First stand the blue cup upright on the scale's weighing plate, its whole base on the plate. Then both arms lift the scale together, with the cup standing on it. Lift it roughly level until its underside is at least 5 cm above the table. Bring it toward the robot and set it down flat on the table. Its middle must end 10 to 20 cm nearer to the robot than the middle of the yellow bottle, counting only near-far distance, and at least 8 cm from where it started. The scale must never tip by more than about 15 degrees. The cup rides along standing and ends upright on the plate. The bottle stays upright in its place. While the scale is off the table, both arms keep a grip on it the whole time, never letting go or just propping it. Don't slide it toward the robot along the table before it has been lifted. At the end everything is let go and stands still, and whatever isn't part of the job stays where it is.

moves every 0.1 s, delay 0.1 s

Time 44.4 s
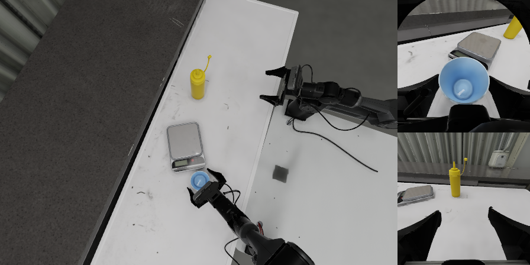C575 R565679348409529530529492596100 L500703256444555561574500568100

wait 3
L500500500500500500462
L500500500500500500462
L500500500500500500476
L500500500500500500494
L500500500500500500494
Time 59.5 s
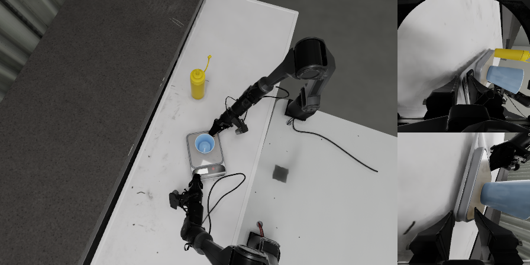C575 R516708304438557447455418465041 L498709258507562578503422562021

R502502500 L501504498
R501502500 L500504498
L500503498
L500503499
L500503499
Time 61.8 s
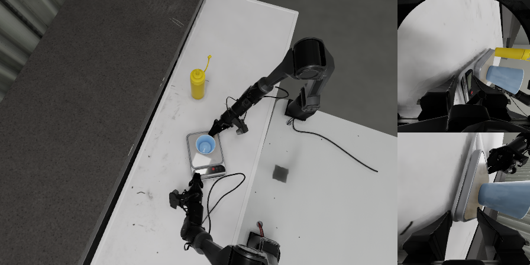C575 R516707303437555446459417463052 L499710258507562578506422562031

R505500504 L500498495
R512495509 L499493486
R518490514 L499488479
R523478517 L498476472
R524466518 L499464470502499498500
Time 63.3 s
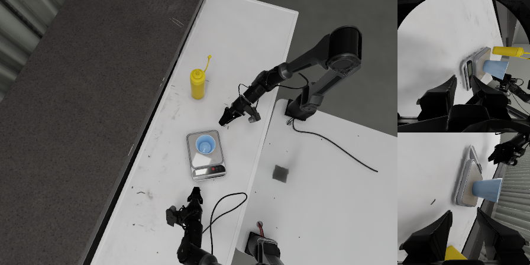C575 R526696312438557446457418463052 L498700244508565576506424564032

R499498499 L499495502
R499498499 L499498501
R499498499
hold
hold
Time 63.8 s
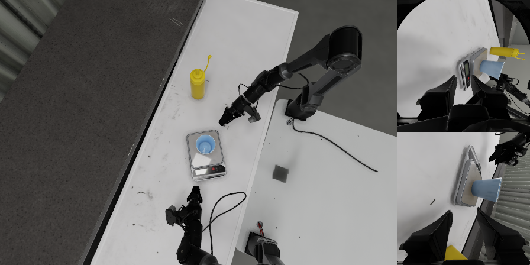C575 R526696312438557446457418463052 L498698245508563577505422563032

hold
hold
hold
hold
hold
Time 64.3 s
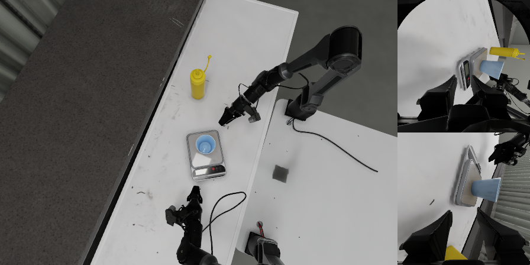C575 R526696312437556446457417464052 L498698245508563577505422563032

hold
hold
hold
hold
hold
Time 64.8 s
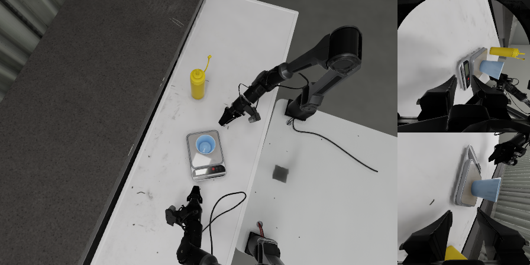C575 R526696312437556446457417464052 L498698245508563577505422563032

hold
hold
hold
hold
hold
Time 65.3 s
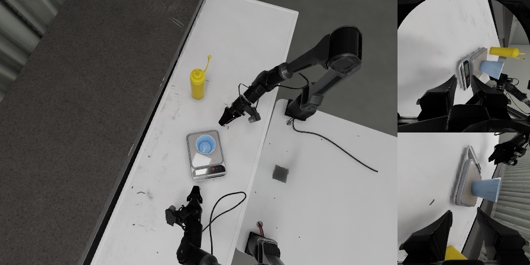C575 R526696312437556446457417464052 L498698245508563577505422563032

done
